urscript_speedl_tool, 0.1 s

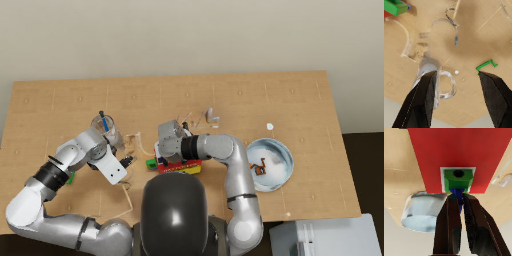R 13 919 319, 36 93 8, -21 0 98, 6. L -230 844 253, -6 100 5, -73 -1 -68, 43. Camera 1046, 1 92 39, 100 -1 0

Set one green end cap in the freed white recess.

speedl(in_tool([0.000, 0.000, 0.000, 0.04, 0.01, -0.05]), a=5) # right
rq_move(197) # right
speedl(in_tool([0.000, 0.000, 0.000, 0.00, 0.00, 0.00]), a=5) # left
rq_move(119) # left
